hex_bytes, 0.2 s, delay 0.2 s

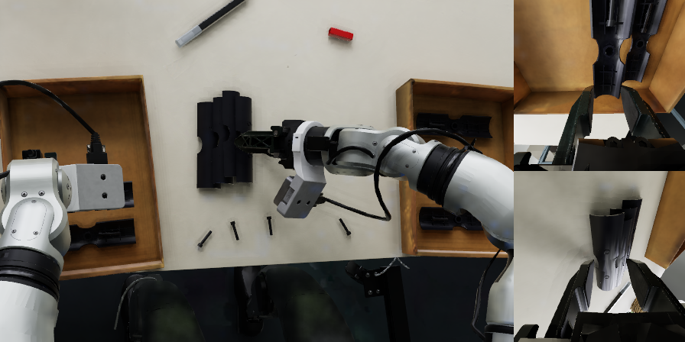R 170 820 150, -61 78 14, -79 -61 -2, 39. L -87 786 65, -2 100 0, 11 0 -99, 32. Camera 847, 21 97 13, 98 -21 0

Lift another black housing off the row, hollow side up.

80C7F381C8047F48009F57FF7FD88D8058057FABDA
